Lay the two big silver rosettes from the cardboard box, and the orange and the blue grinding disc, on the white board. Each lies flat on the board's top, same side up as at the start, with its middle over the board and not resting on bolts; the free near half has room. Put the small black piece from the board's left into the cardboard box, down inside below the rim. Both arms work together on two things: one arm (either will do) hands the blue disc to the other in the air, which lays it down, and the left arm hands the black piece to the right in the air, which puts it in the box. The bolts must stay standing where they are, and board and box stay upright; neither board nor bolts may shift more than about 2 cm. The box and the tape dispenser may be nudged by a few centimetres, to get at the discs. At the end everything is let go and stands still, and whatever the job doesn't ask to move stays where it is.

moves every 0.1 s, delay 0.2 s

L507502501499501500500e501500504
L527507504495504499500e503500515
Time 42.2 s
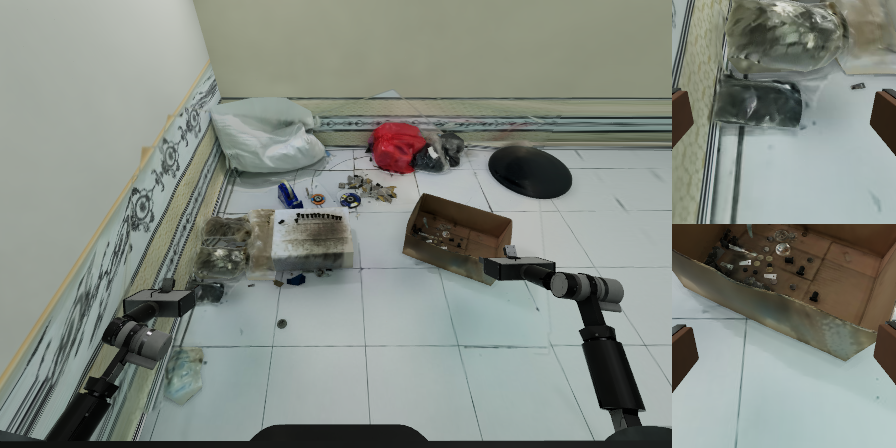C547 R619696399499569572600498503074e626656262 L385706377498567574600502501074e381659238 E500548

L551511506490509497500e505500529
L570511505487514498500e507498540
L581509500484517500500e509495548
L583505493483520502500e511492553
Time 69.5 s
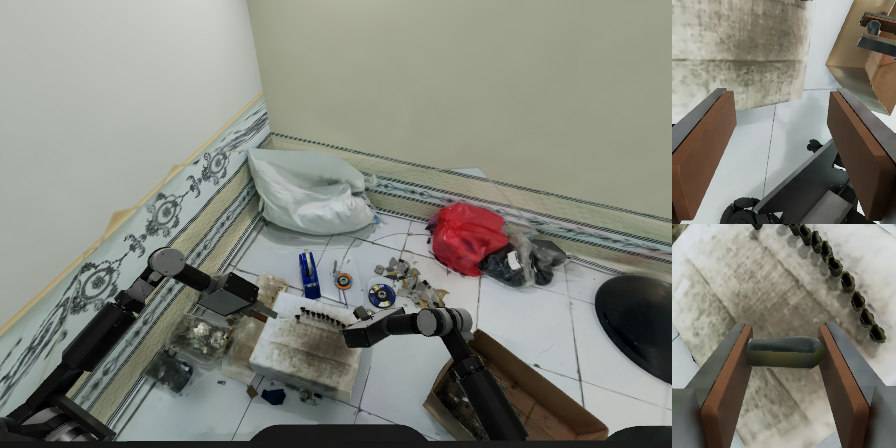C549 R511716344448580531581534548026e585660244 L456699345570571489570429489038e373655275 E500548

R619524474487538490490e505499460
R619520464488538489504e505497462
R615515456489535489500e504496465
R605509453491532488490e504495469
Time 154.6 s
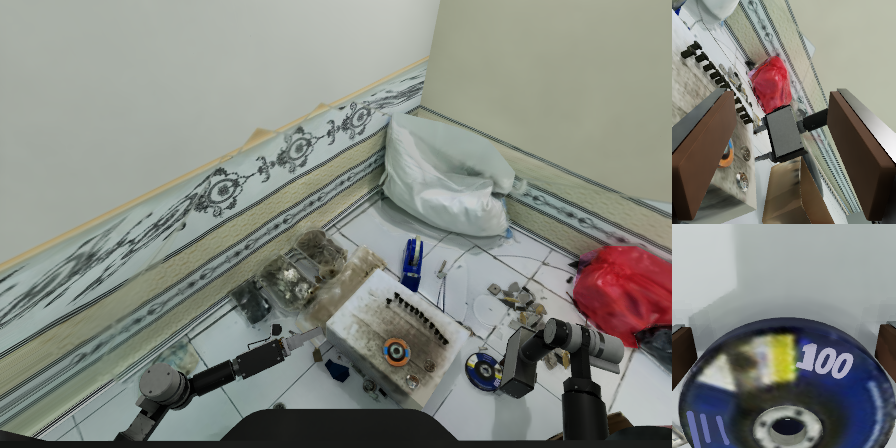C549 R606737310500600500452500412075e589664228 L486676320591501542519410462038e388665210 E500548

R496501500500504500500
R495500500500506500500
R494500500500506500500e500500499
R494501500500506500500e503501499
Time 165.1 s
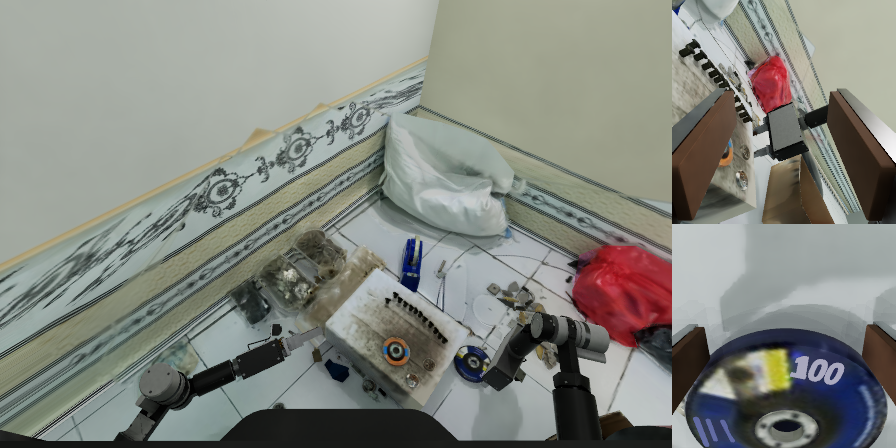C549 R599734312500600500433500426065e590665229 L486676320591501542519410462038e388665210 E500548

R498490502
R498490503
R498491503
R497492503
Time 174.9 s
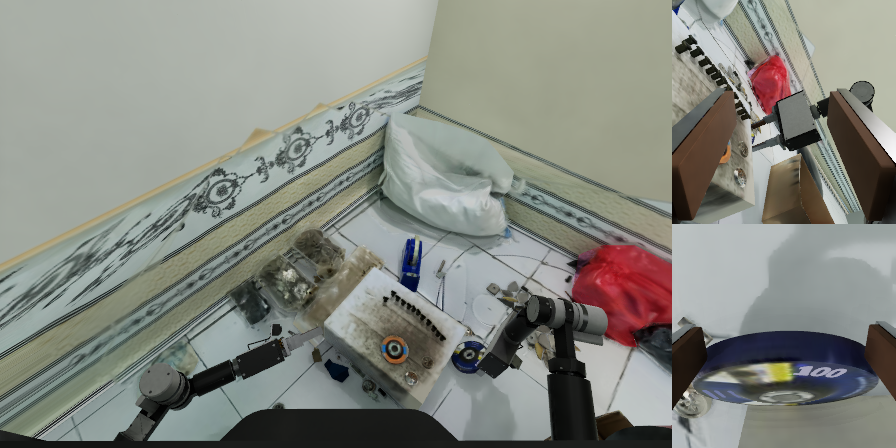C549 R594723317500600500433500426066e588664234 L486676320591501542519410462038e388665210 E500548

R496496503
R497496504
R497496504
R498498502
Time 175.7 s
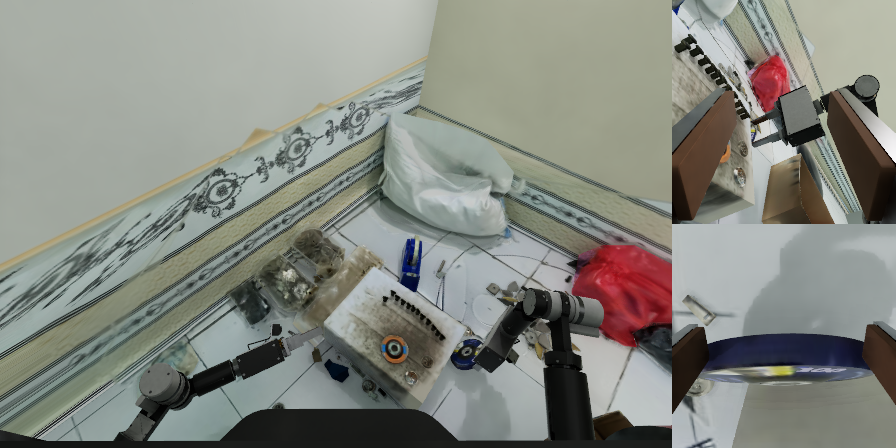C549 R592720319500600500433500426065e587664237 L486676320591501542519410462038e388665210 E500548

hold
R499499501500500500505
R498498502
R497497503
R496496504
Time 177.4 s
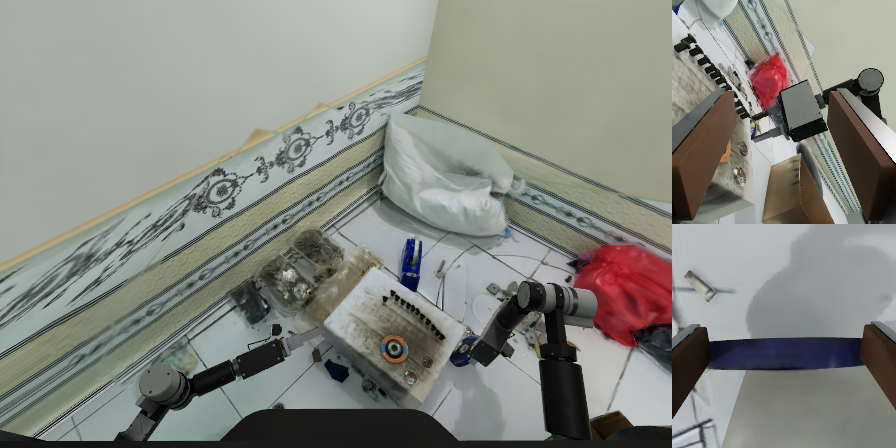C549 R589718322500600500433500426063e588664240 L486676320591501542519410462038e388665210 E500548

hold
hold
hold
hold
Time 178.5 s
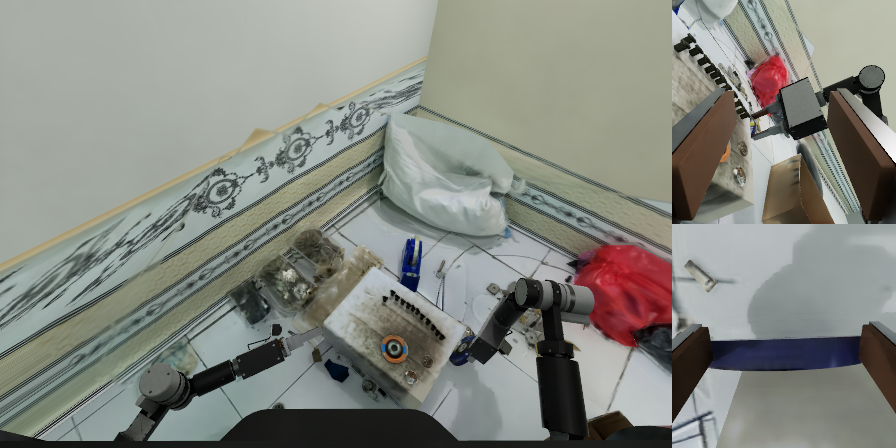C549 R587717323500600500433500426061e587664241 L486676320591501542519410462038e388665210 E500548

R498500502
hold
R499500500e505501501
R499499501e506501502
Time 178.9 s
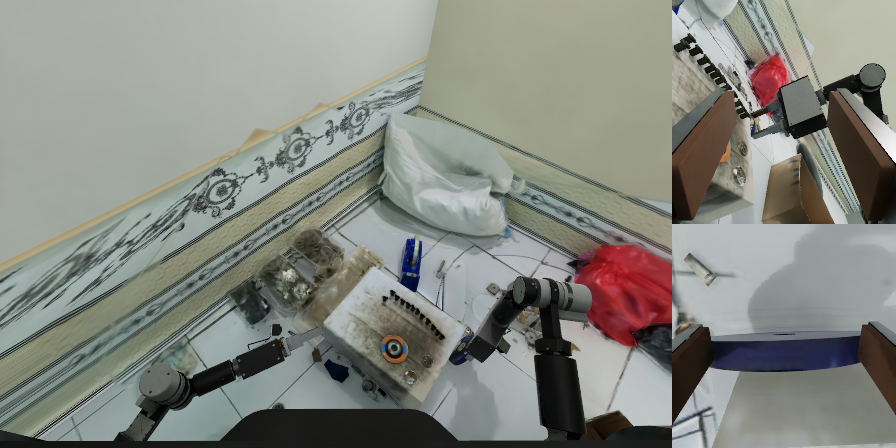C549 R587717324500600500433500426061e587663242 L486676320591501542519410462038e388665210 E500548

R499499501
R499500501
R499500501
R499500501
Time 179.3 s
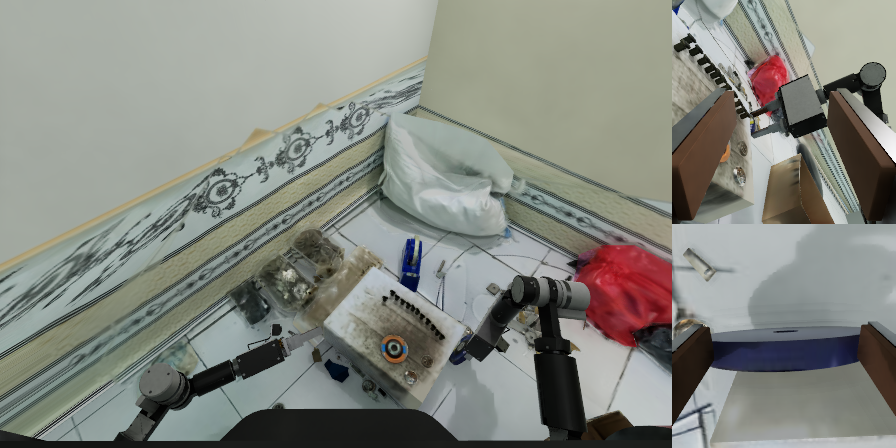C549 R586716324500600500433500426060e588664243 L486676320591501542519410462038e388665210 E500548

R499500501
R499500501
R499500501
R499500501
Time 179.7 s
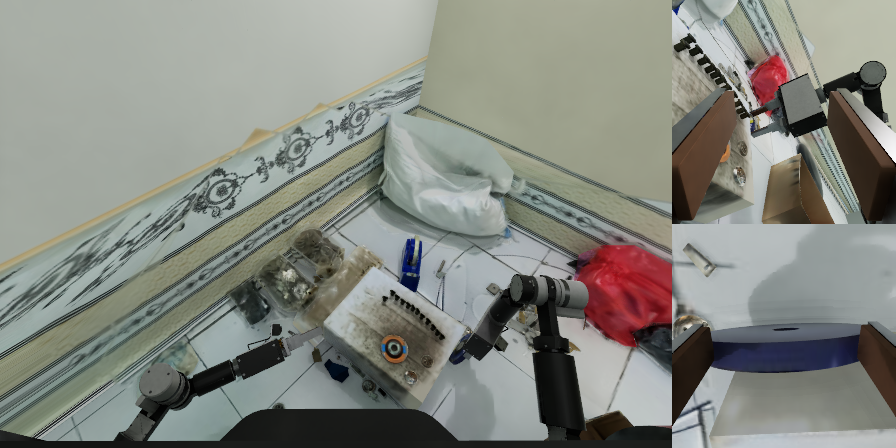C549 R585716325500600500433500426060e588663243 L486676320591501542519410462038e388665210 E500548

hold
hold
hold
R500500499501500501505
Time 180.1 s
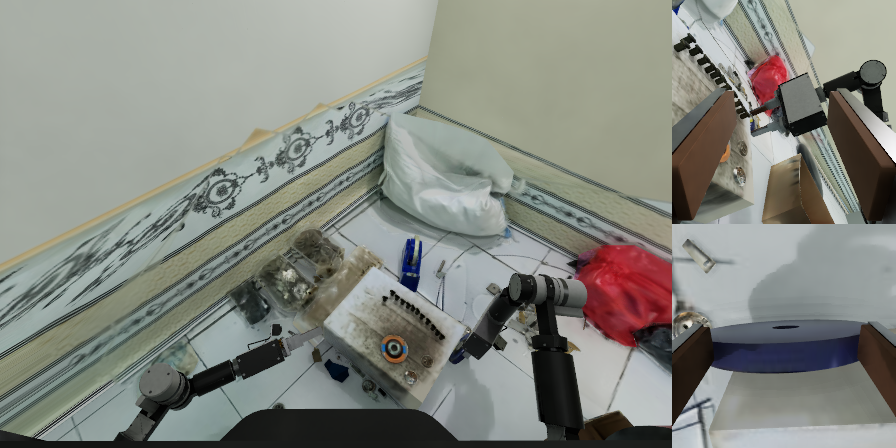C549 R585716325500600500433500426060e587663244 L486676320591501542519410462038e388665210 E500548

R500500499502500503500
R501501499504500505500
R501501499506500506500
R502502498506500506500
R502502498505500507500
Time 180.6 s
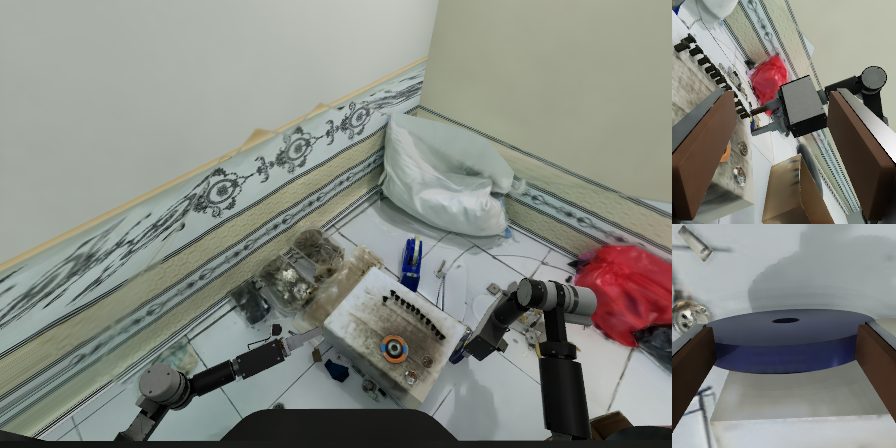C549 R584716325494600506433500426058e588664240 L486676320591501542519410462038e388665210 E500548

R501502498505500507500
R501502498506501507500
R501502498506501507500
R502502497506500506500
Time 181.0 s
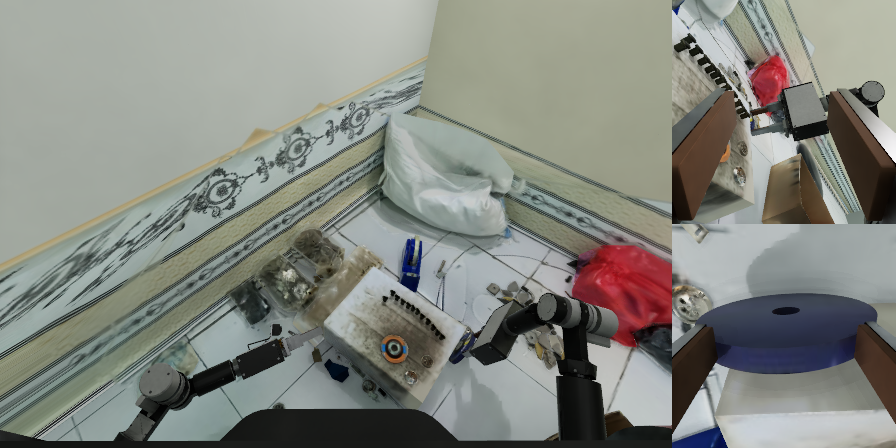C549 R585716326484598514433500426058e590665234 L486676320591501542519410462038e388665210 E500548

R502502497505500506500
R501502498505500506500
R501501498504500505500
R502502497503500504500
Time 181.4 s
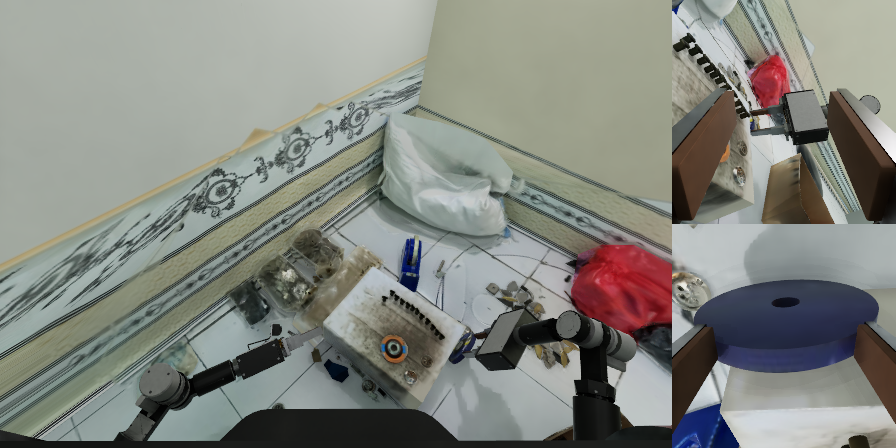C549 R585716325473593525433501426058e591665226 L486676320591501542519410462038e388665210 E500548

R501502498
R501502498
hold
hold
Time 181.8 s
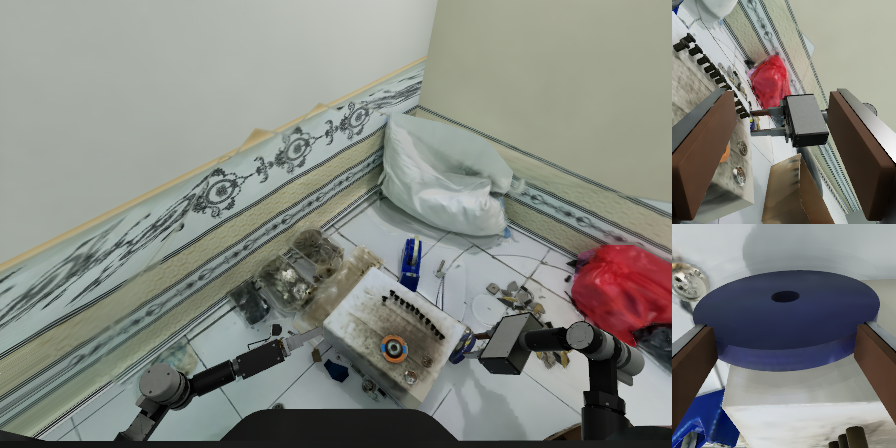C549 R585716325468590530433501426058e591665222 L486676320591501542519410462038e388665210 E500548

hold
hold
R500502499
R500502499
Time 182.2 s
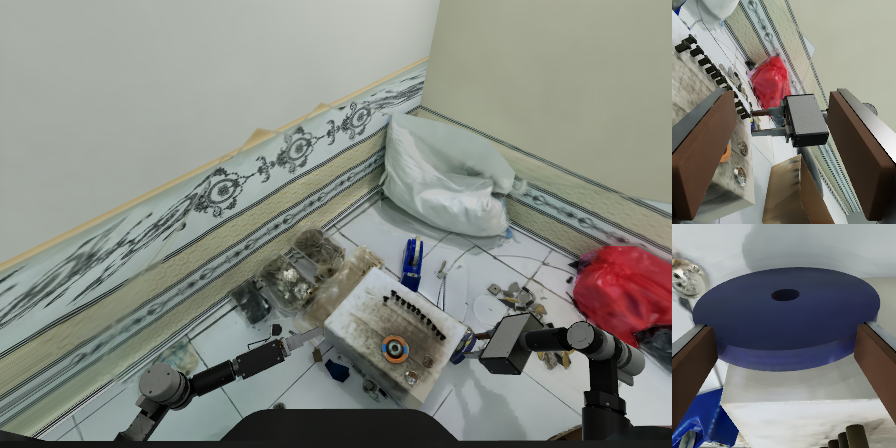C549 R585716325468590530433501426058e591665222 L486676320591501542519410462038e388665210 E500548

R500502499
R500502499
R501502499
R501502499
R500502499
R500502499501500501500
R501502499502499503500
R501502498503499505500
R501502498505499506500
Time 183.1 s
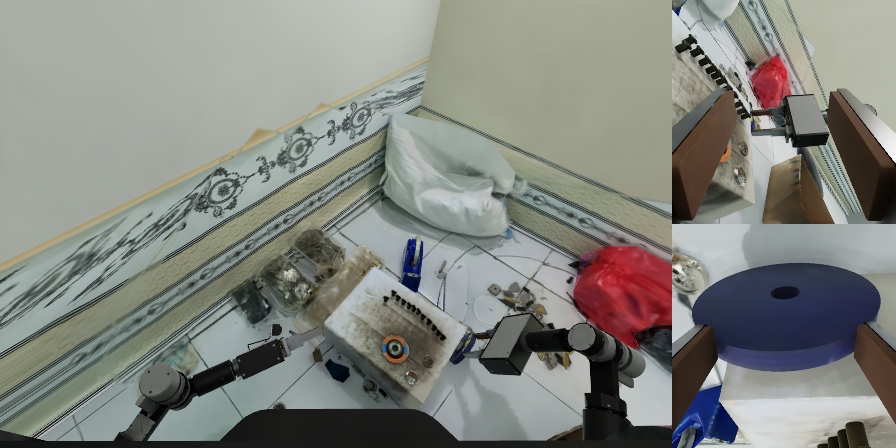C549 R585716326467589531433501426058e592665221 L486676320591501542519410462038e388665210 E500548

R501502497505498506500
R502502497505498506500
R502502498504499504500
R501502498502499503500
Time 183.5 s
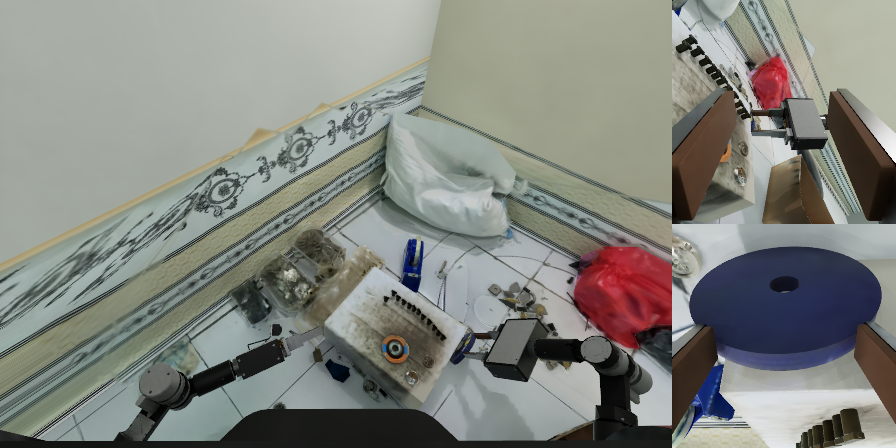C549 R585716326457583537435500424058e593664218 L486676320591501542519410462038e388665210 E500548

R501502498
R501502498
R500502498
R500502499
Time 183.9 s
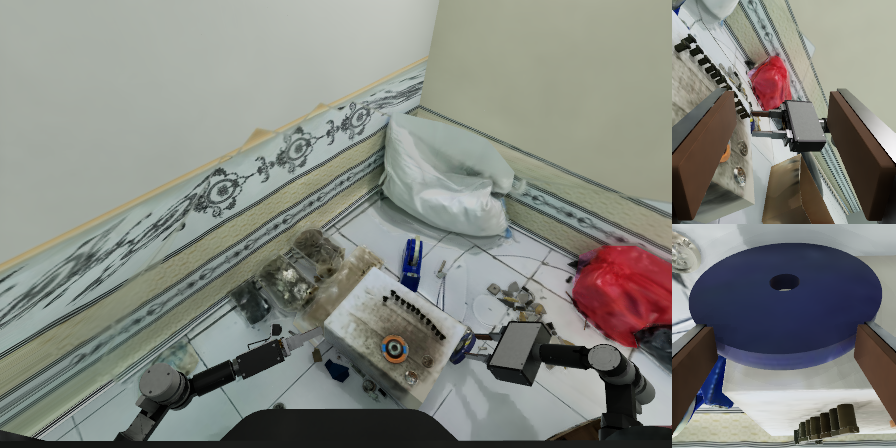C549 R585716325454579540435500424058e594664216 L486676320591501542519410462038e388665210 E500548

hold
R501501499
R501501498
R500502498
R500502499
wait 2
R501501499
R501501499
R501501498502500501500
R501501498503500503500
R500502498505500506500
R500502499507500508500
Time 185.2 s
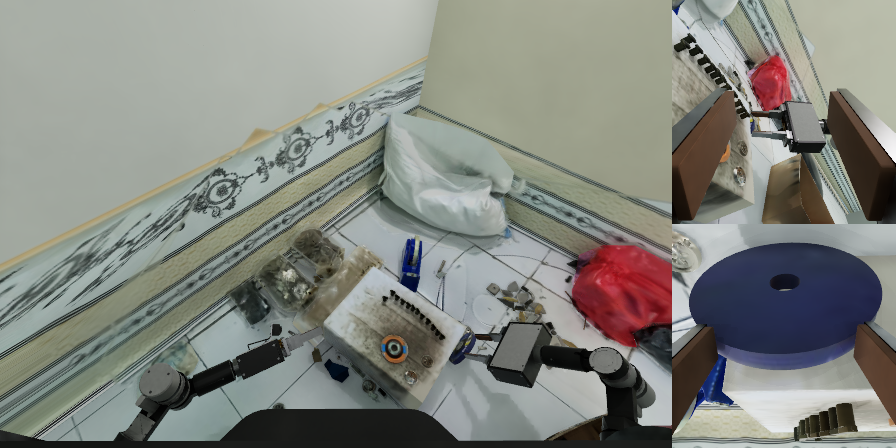C549 R585716325452578541435501424057e594664214 L486676320591501542519410462038e388665210 E500548

R501502498506499508500
R502502498506499508500
R502502498505500506500
R501501499504500504500
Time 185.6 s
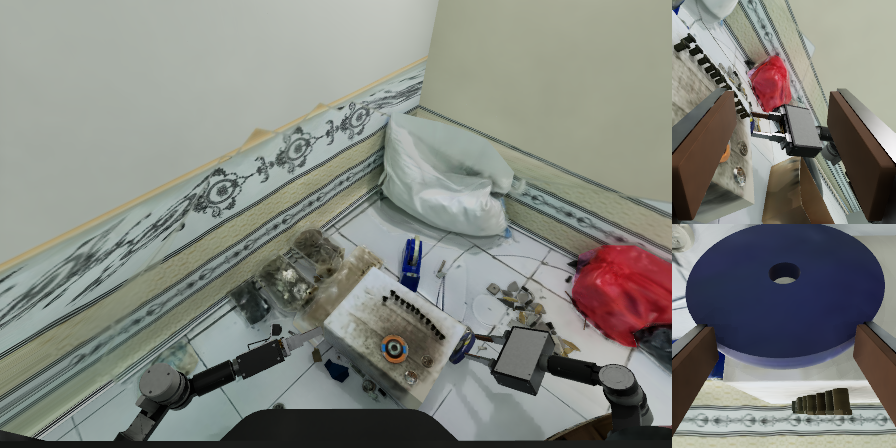C549 R585716325443567548436501423057e595664211 L486676320591501542519410462038e388665210 E500548

R500501499
hold
hold
hold
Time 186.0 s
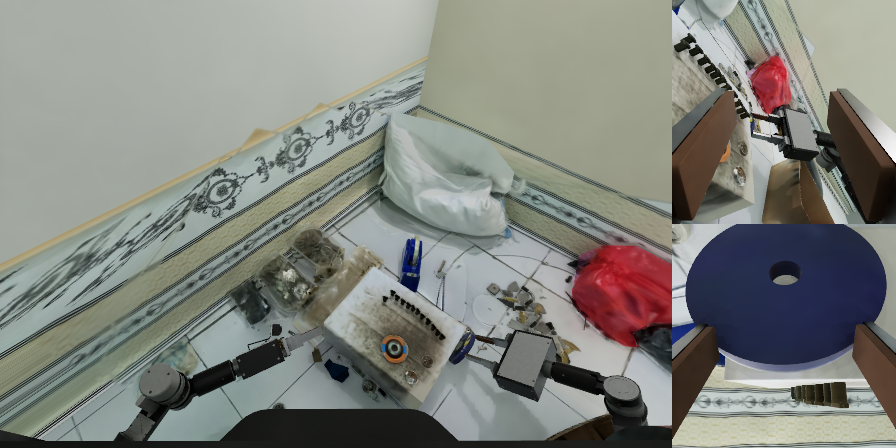C549 R585716325440561551436502423056e595663210 L486676320591501542519410462038e388665210 E500548

R499500500
R498500501
R499500501
R498499502
R498499502
R498499502
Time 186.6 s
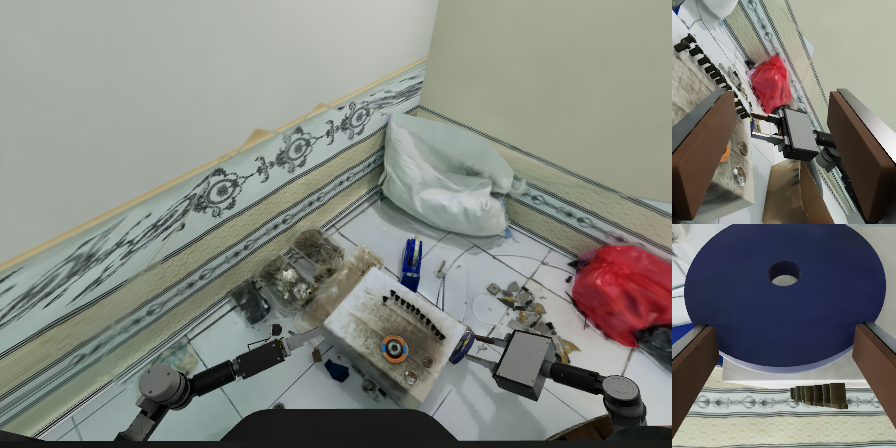C549 R585716325440561551436502423056e595663210 L486676320591501542519410462038e388665210 E500548

R498499502
R498499502
R498499501
R498499501
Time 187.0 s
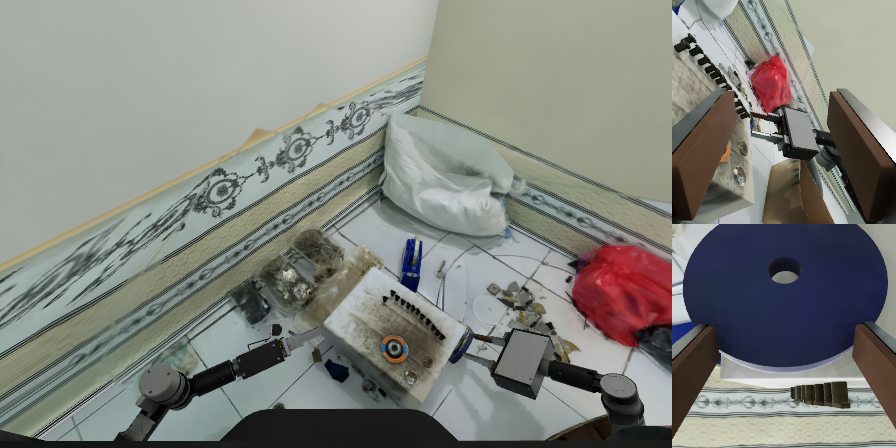C549 R584716326440561551436502423056e594663211 L486676320591501542519410462038e388665210 E500548

R498499502
R498499502
R498499502
R498499502
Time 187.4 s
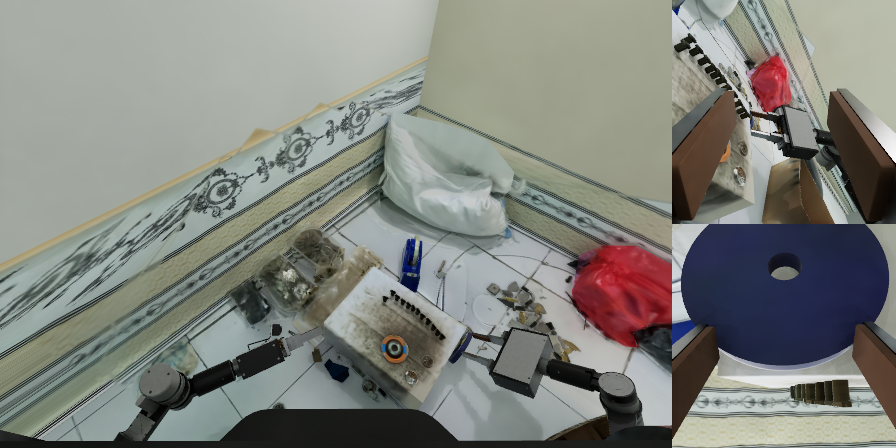C549 R583716326440561551436502423056e594663211 L486676320591501542519410462038e388665210 E500548

hold
hold
hold
hold
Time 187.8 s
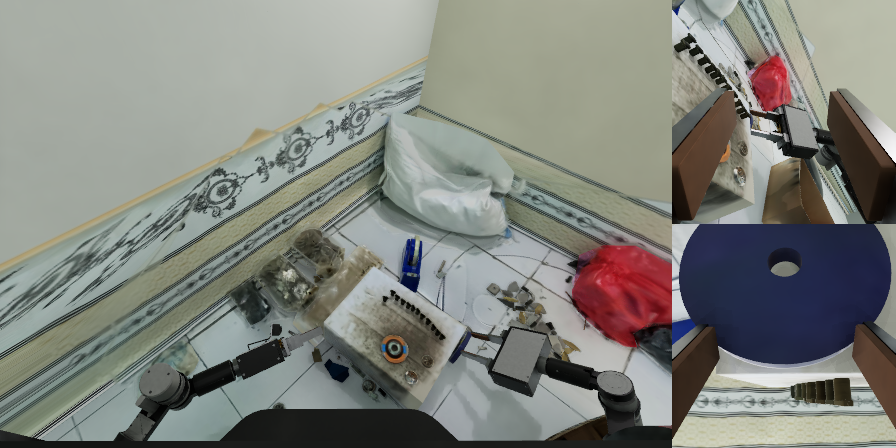C549 R583716327440561551436502423056e593663212 L486676320591501542519410462038e388665210 E500548

hold
R499500501
R498500501
hold
R499500501
R498500502
R498500501
R498499501
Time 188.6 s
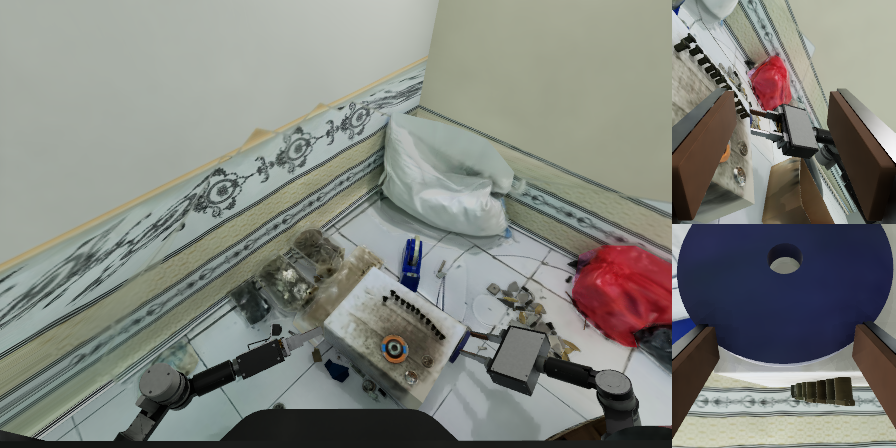C549 R582715327440561551436502423056e593663212 L486676320591501542519410462038e388665210 E500548

R498499501
hold
hold
hold
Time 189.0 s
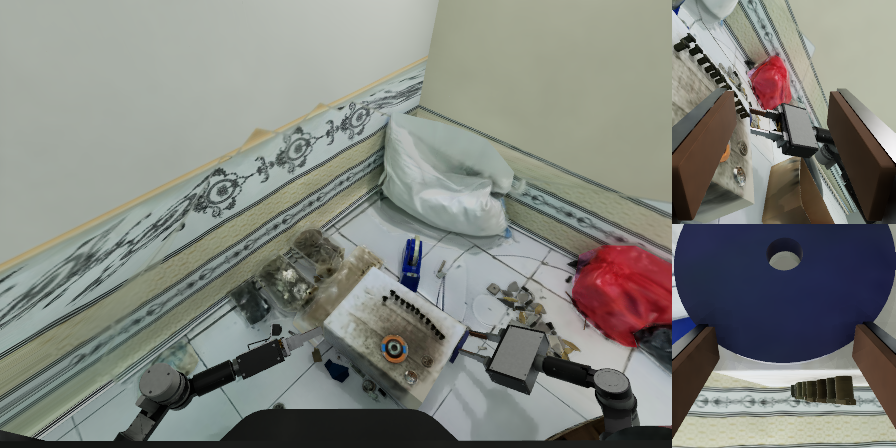C549 R581715328440561551436502423056e593663212 L486676320591501542519410462038e388665210 E500548

hold
R499500501
hold
R499500501
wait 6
R501500500
R501500499
R502500498
R502500498
R502500499
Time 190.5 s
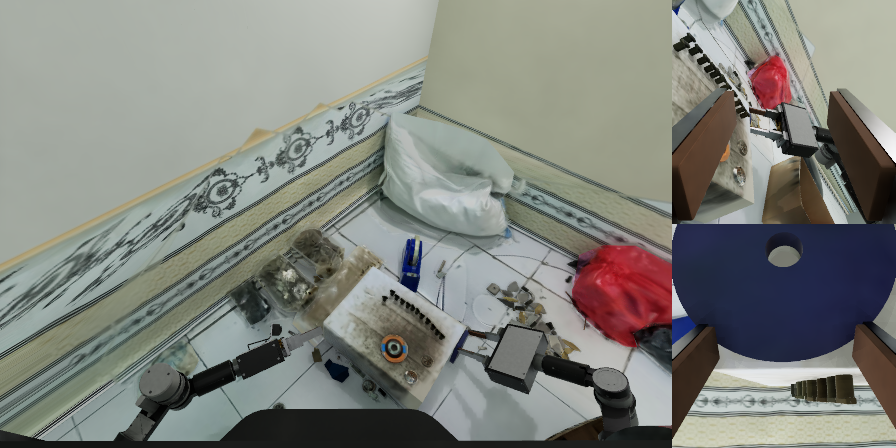C549 R581715328440561551436502423056e593663213 L486676320591501542519410462038e388665210 E500548

R502500499
R502500498
R503500498
R503500498
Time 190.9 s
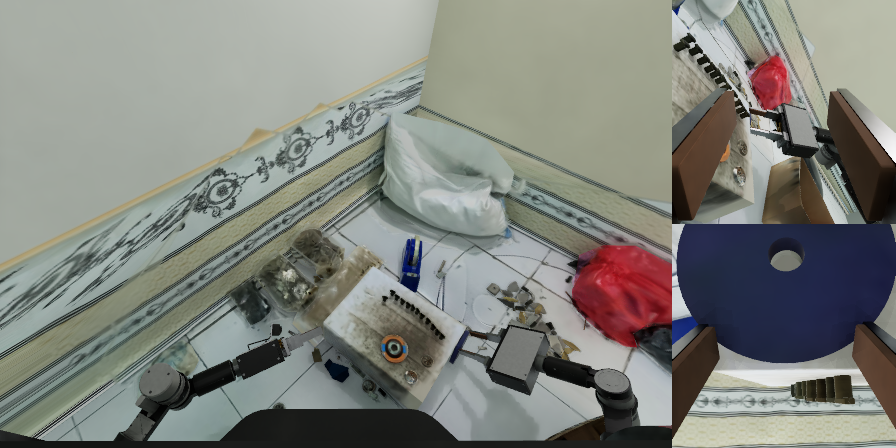C549 R581715328440561551436501423056e593663212 L486676320591501542519410462038e388665210 E500548

hold
hold
hold
hold
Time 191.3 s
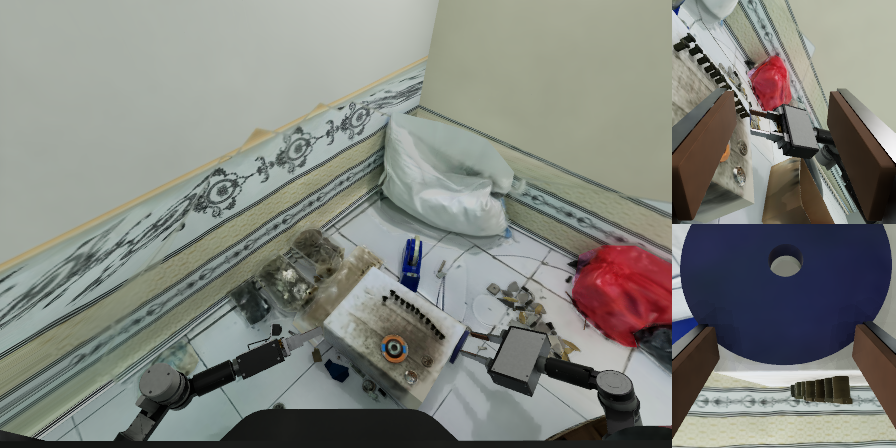C549 R582715327440561551436501423056e594663212 L486676320591501542519410462038e388665210 E500548

hold
R505499497500495498490
R510497494500490497490
R512496494500489496486
R507498497500494497488
R508497499500493497500
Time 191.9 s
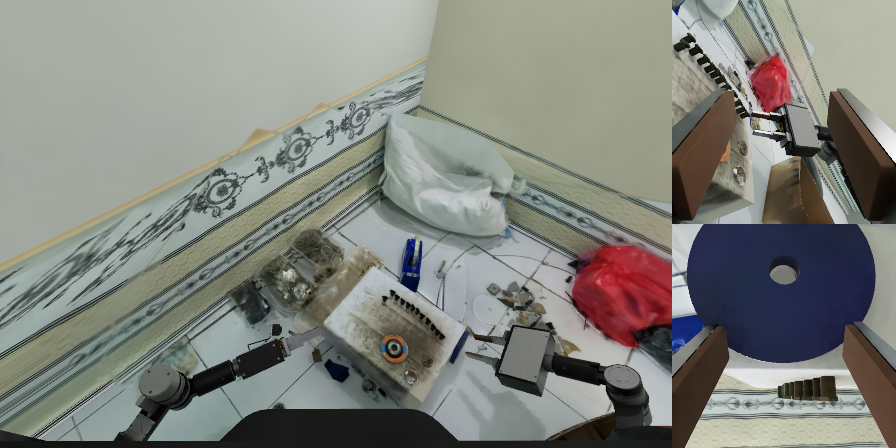C549 R585715325437563545444503417044e599664214 L486676320591501542519410462038e388665210 E500548

R511495497499488496500
R511496499500490496500
R511496500500489496500
R512496500500486495500
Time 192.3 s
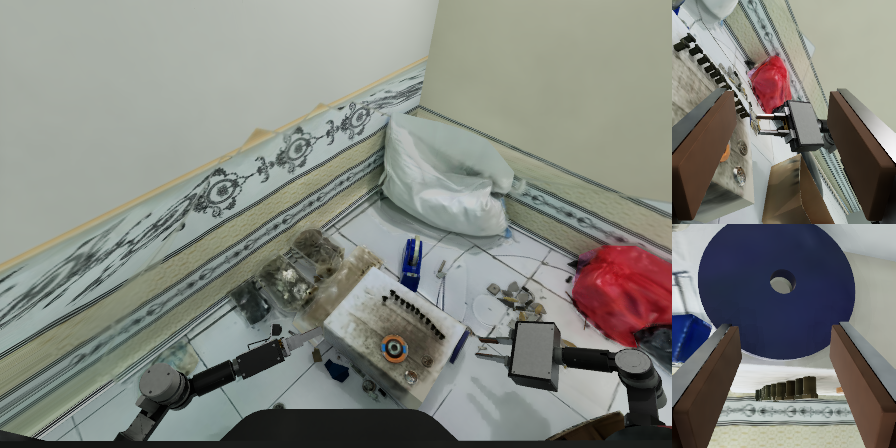C549 R589713323435567535457505410037e608665219 L486676320591501542519410462038e388665210 E500548

R509497502500491496500
R508496504500490496500
R510495504500485495500
R512495507500484494500
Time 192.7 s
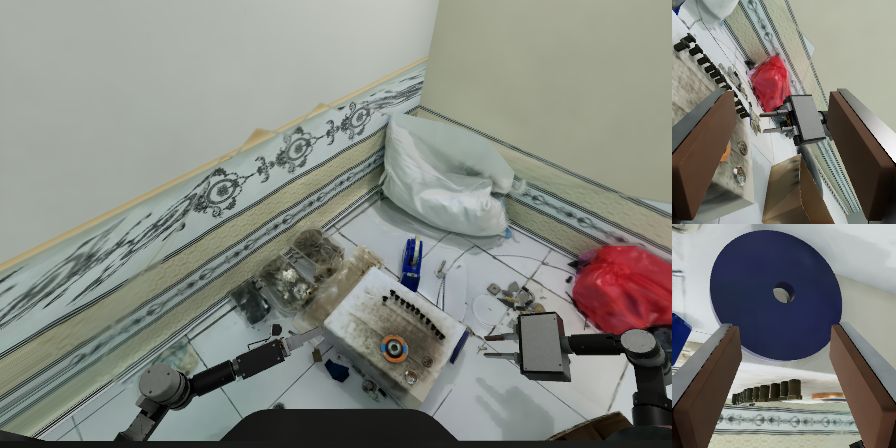C549 R593712323434571523474507404037e617665226 L486676320591501542519410462038e388665210 E500548

R511496509500484494500
R508496510500483494500
R507495511500483494500
R506496513500484494500
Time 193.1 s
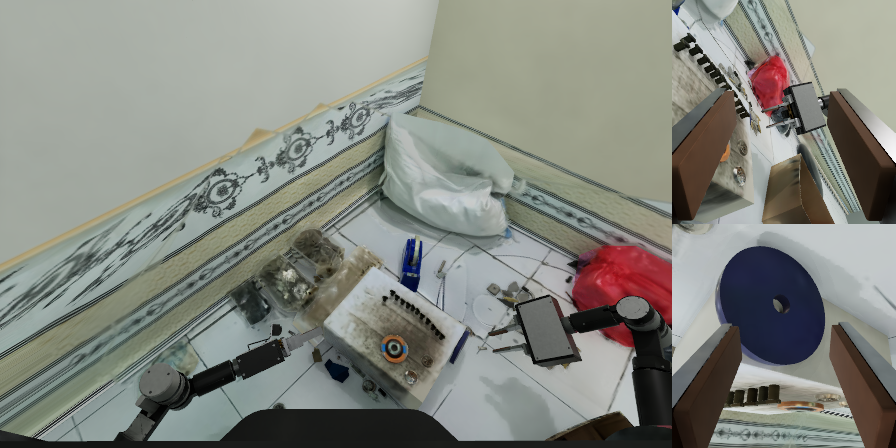C549 R597710325436577506500507400037e626663240 L486676320591501542519410462038e388665210 E500548

R505497513500484494500
R503497513500484494500
R501497514500484494500
R500498514499483494500
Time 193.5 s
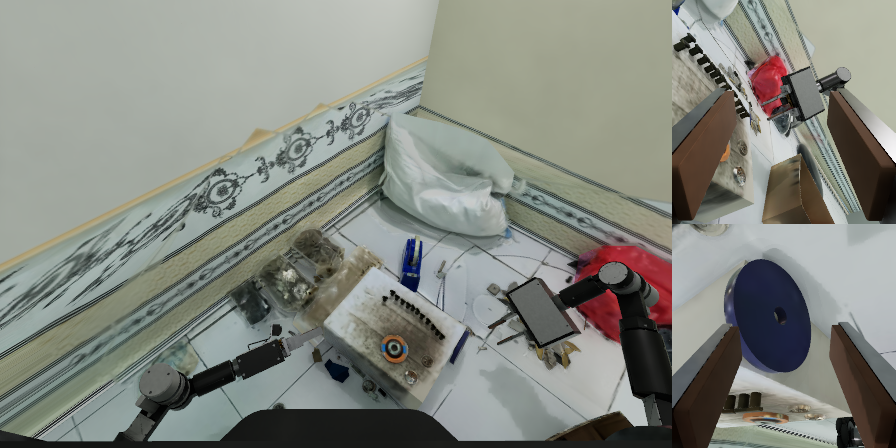C549 R599709330444583490526506404037e631659255 L486676320591501542519410462038e388665210 E500548

R500498514500483494500
R498498515500484494500
R497499514500484494500
R498499508500491497500
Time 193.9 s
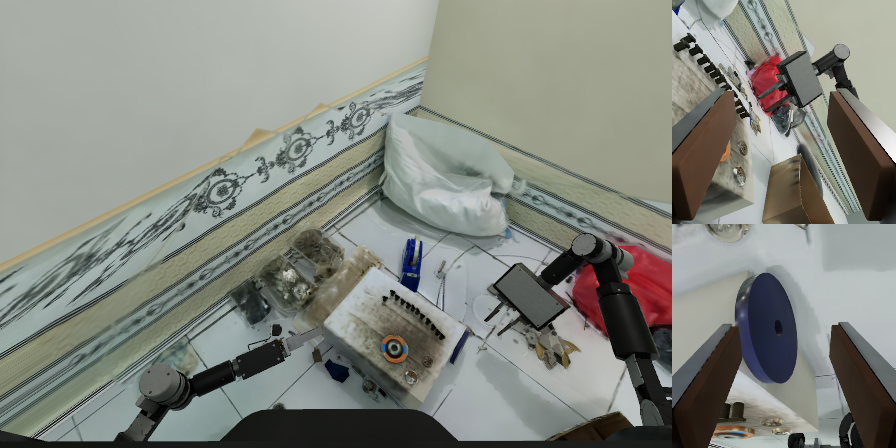C549 R599709335457587476551501414037e631654270 L486676320591501542519410462038e388665210 E500548

R497500508500491496500
R495502510500485494500
R494503511499484494500
R494504511499483494500
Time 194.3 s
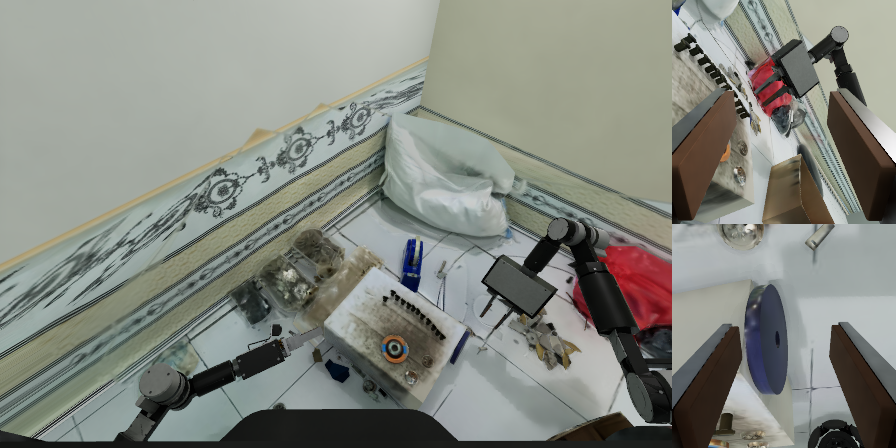C549 R598709339469590468567497425037e629650280 L486676320591501542519410462038e388665210 E500548

R493506508500491497500
R493506505
R495505502
R496506501
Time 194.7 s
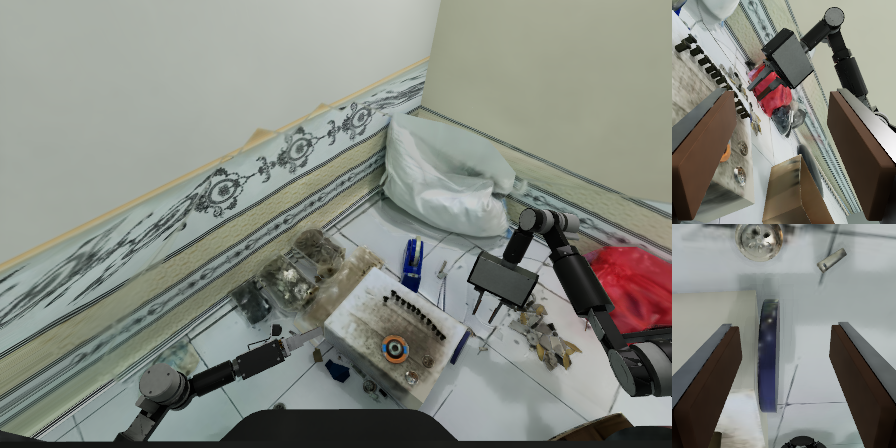C549 R596711343481591463578492438037e624646288 L486676320591501542519410462038e388665210 E500548

R496507500
R496506499
R497505499
R497505499
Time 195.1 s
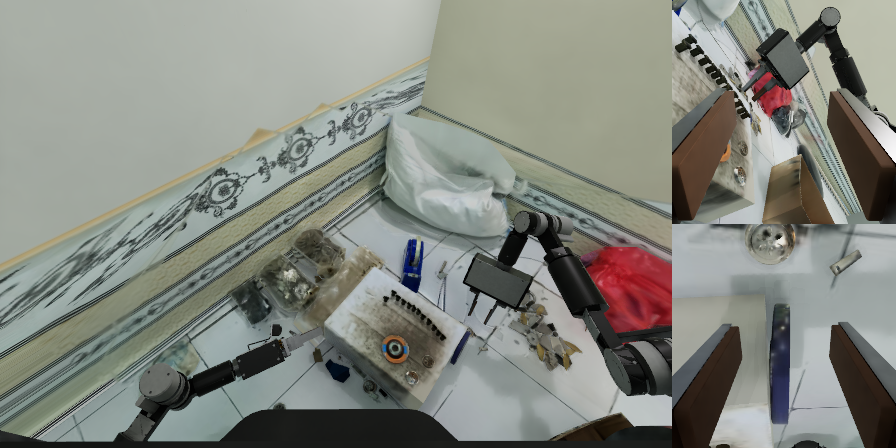C549 R594714344481591463578492438037e622646288 L486676320591501542519410462038e388665210 E500548

R498503500
R499503499
R498504499
R498504498
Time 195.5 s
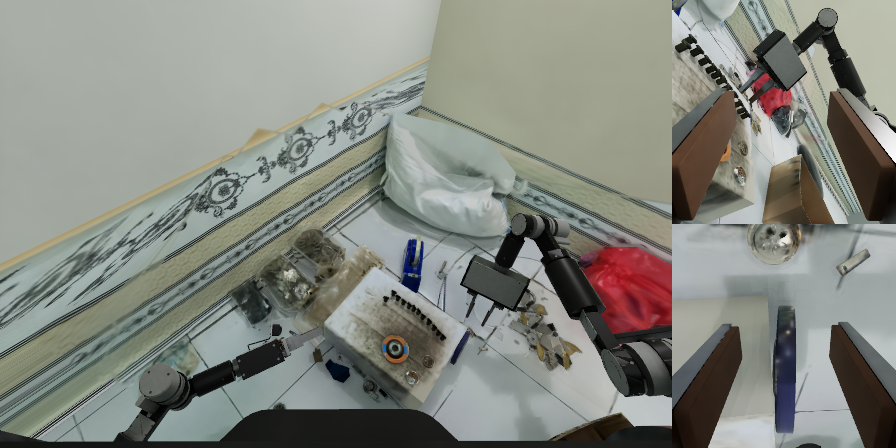C549 R593716343481591463578491438037e621646288 L486676320591501542519410462038e388665210 E500548

R499503498
R499503499
R499503499
R499503499
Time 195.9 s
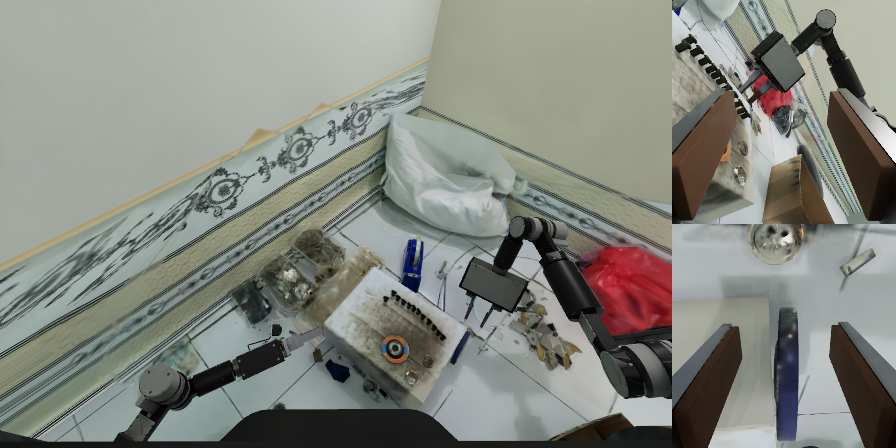C549 R592718343481591463578491438037e621646288 L486676320591501542519410462038e388665210 E500548

R499502499
R499502499
R499502499
R499502499
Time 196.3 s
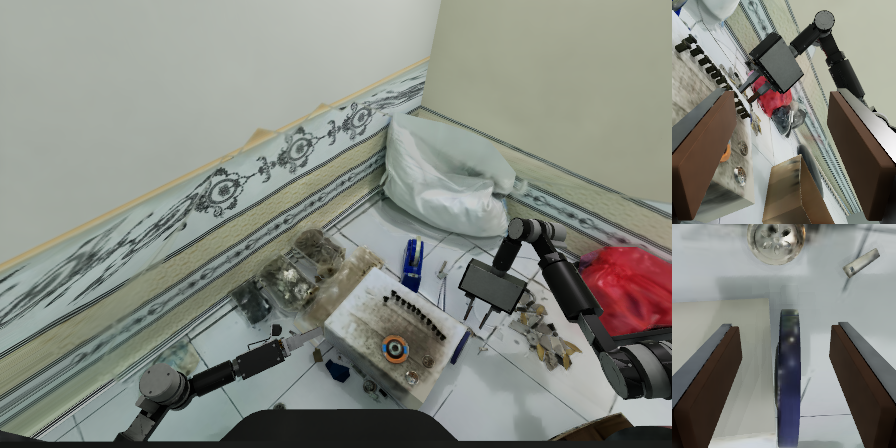C549 R592719342481591463578491438037e621647287 L486676320591501542519410462038e388665210 E500548

R499502499
R499502499
R499502499
R499502499
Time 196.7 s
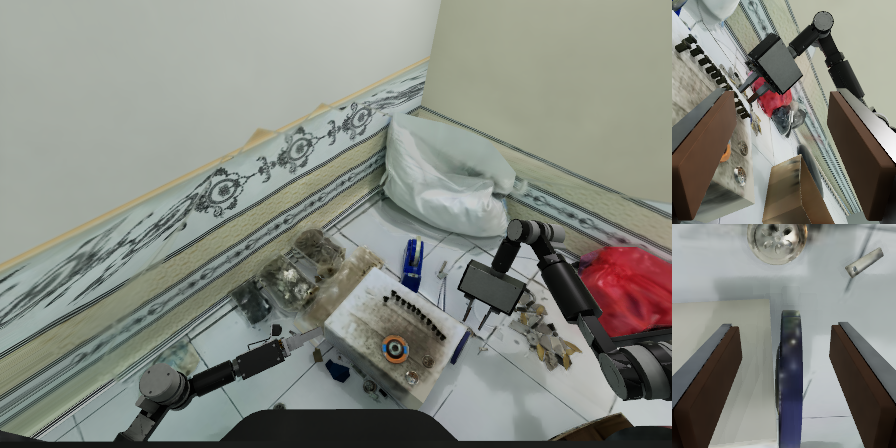C549 R591720342481591463578491438037e620647287 L486676320591501542519410462038e388665210 E500548

R499502499
R499502499
hold
hold
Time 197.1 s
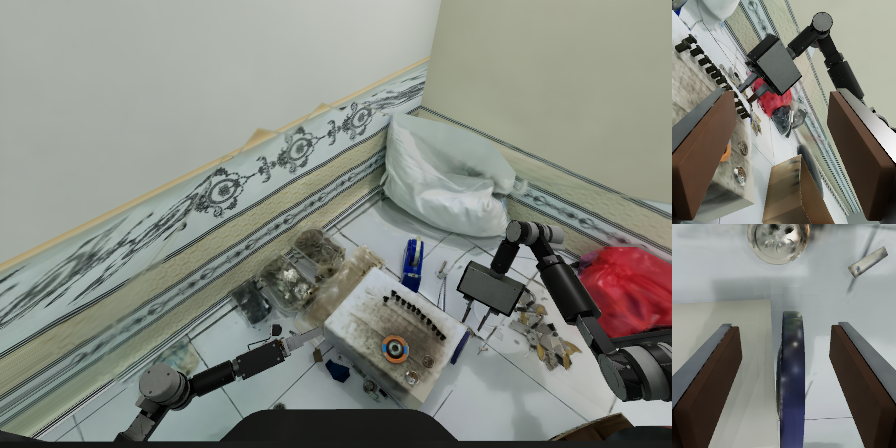C549 R591721342481591463578492438037e620647287 L486676320591501542519410462038e388665210 E500548

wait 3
R499504497
R499507495
R499506495
R499505495
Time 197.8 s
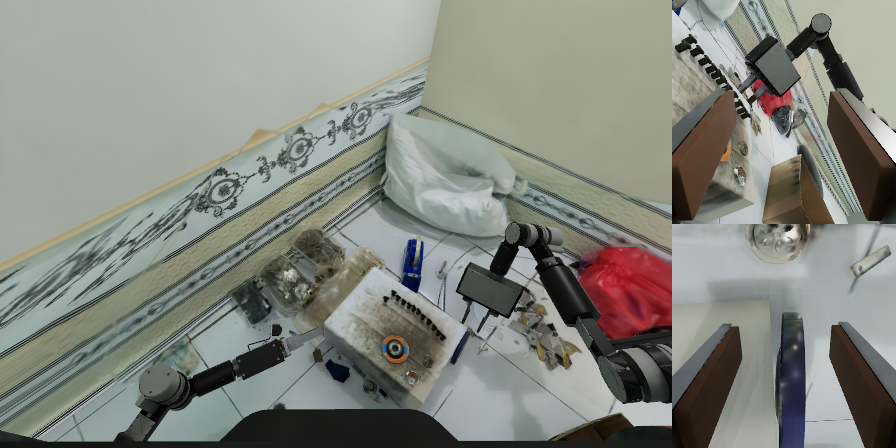C549 R590722341481591463578491438037e620648286 L486676320591501542519410462038e388665210 E500548

R499505496
R499504497500499500500
R499504497
R498504498
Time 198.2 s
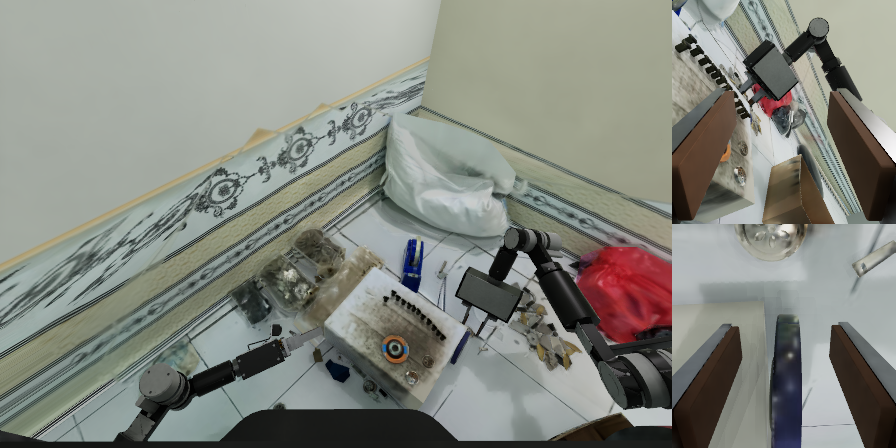C549 R590724339481591463578492438037e620649284 L486676320591501542519410462038e388665210 E500548

R498504498
R499504498
R500503498
R499502498
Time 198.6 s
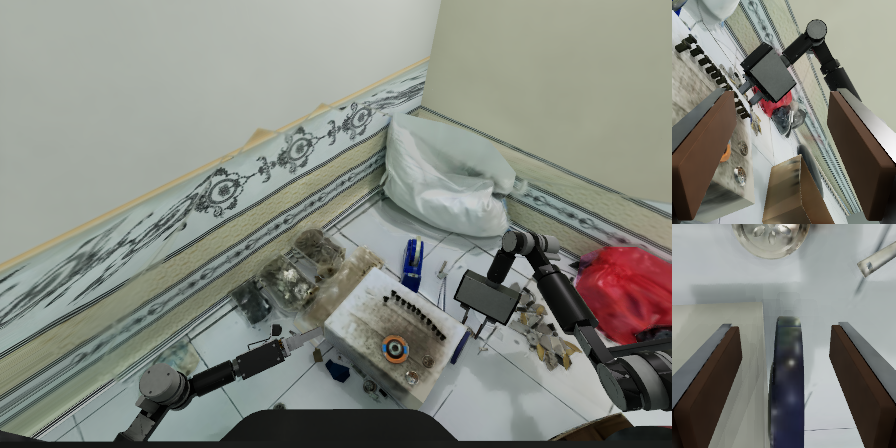C549 R589726338481591463579492439037e619649284 L486676320591501542519410462038e388665210 E500548

R499502499
R500502499
R500502499
R499502499
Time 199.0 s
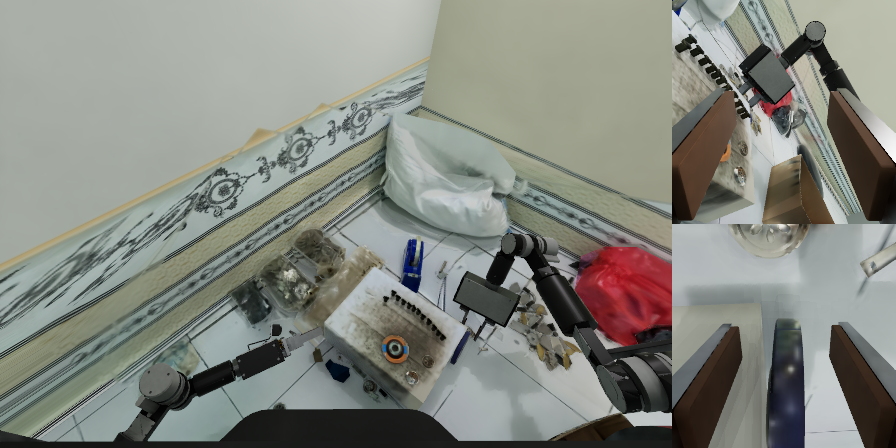C549 R589727337481591463579492439037e619650283 L486676320591501542519410462038e388665210 E500548

R499502499
R499502499
R499502499
R500502499
